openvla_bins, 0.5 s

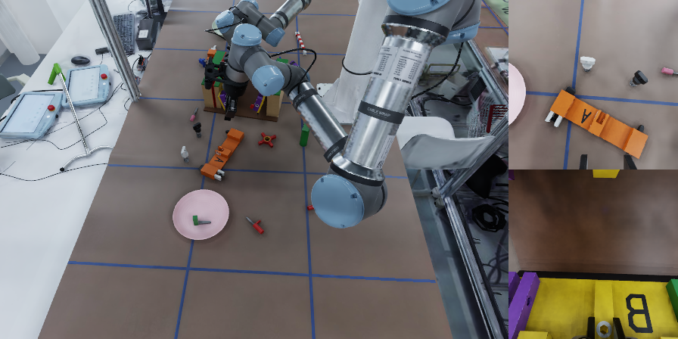R 38 -396 1402, 48 58 65, 21 -80 56, 21. L -91 -196 1088, -24 52 82, -3 -85 53, 39. Camera 1026, 0 -58 -82

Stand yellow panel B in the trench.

131 130 130 128 128 128 0 128 128 128 128 128 128 115
